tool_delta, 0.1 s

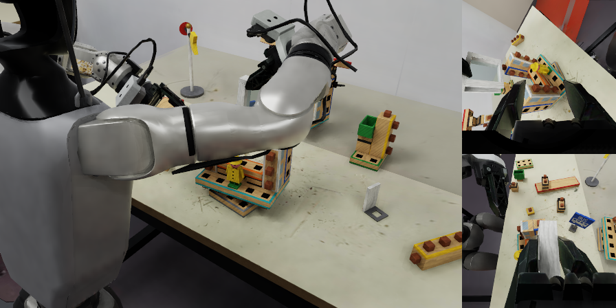R 41 309 690, -62 66 43, 58 1 81, 22. L -94 380 655, 76 51 -40, -63 72 -28, 49. Camera 541, 0 55 83, 100 0 0

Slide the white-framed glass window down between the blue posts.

R503498517507501489478 L501502500500500498501
